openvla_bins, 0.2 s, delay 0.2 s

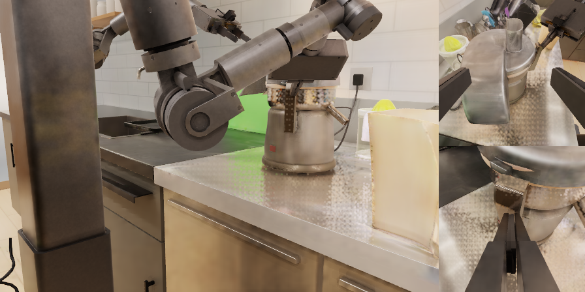R 179 -133 874, -2 41 91, 100 0 3, 0. L 65 -314 1073, 68 60 -41, -60 15 -78, 70. Camera 260, 0 -98 -19

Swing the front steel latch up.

127 126 123 127 128 128 42 128 128 128 128 128 128 223
